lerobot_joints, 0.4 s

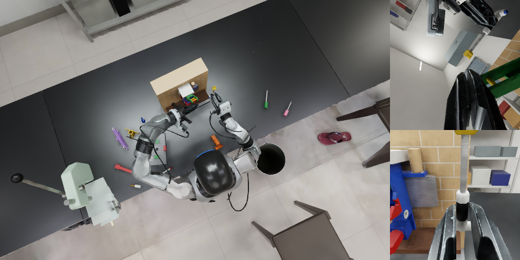R joints -13 -26 -5 -49 39 45 -24, 338 -162 196, 100 6 6, 6 -100 0, 13. L joints -121 61 -89 9 42 -42 22, 296 -52 291, 14 -95 -28, 79 28 -54, 0. Camera 17 69 1189, 20 -8 -98, -41 -91 -1
{"right_j1.pos": -12.6, "right_j2.pos": -25.5, "right_j3.pos": -5.3, "right_j4.pos": -49.2, "right_j5.pos": 39.4, "right_j6.pos": 44.7, "right_j7.pos": -24.0, "right_grip.pos": 15, "left_j1.pos": -121.2, "left_j2.pos": 60.8, "left_j3.pos": -89.1, "left_j4.pos": 9.2, "left_j5.pos": 42.2, "left_j6.pos": -42.0, "left_j7.pos": 21.9, "left_grip.pos": 0}

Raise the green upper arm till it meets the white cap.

{"right_j1.pos": -12.6, "right_j2.pos": -25.5, "right_j3.pos": -5.3, "right_j4.pos": -49.2, "right_j5.pos": 39.4, "right_j6.pos": 44.7, "right_j7.pos": -24.0, "right_grip.pos": 1, "left_j1.pos": -121.4, "left_j2.pos": 59.4, "left_j3.pos": -89.4, "left_j4.pos": 13.2, "left_j5.pos": 42.0, "left_j6.pos": -44.5, "left_j7.pos": 23.5, "left_grip.pos": 0}
